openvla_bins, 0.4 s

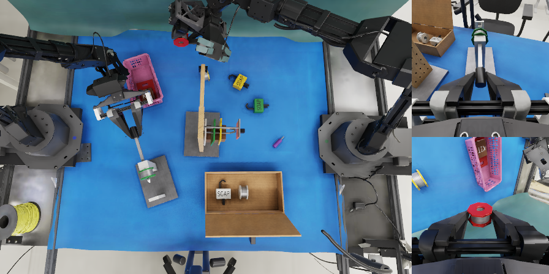R -64 -263 651, -62 17 77, -79 -7 -61, 38. L -197 -13 671, 29 94 17, -95 31 -7, 18. Camera 771, 1 -19 -98

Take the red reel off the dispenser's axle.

137 119 163 128 134 132 120 128 128 128 128 128 128 56
